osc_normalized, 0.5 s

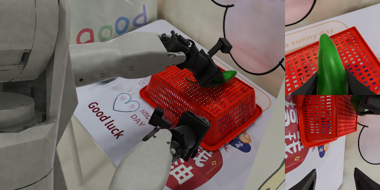R 433 -145 156, 84 17 -51, 52 0 85, 53. L 646 -28 129, 66 -31 -69, -42 -91 1, 36. Base. Head 0 62. Camera -75 -506 870, 47 54 -70, 76 -66 0

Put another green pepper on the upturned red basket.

[0.000, 0.000, 0.000, 0.000, 0.000, 0.000, -0.20, -0.008, 0.002, -0.030, 0.000, 0.010, -0.003, -0.12, 0.000, 0.000, 0.000, 0.000, 0.000]
